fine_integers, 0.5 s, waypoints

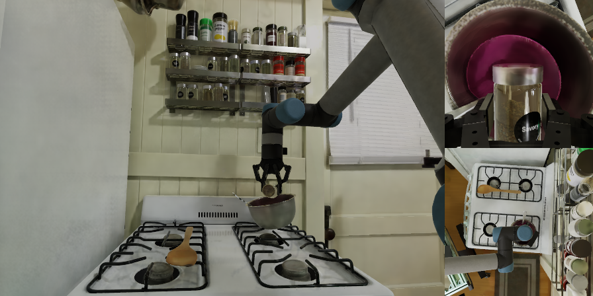R 624 25 154, -3 4 -100, -71 -70 -1, 40. Camera -52 502 229, 92 -39 8, -39 -92 2
62421,2483,15405,-28754,11967,737,3991

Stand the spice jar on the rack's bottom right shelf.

60887,3172,19922,-29150,10277,-8584,0
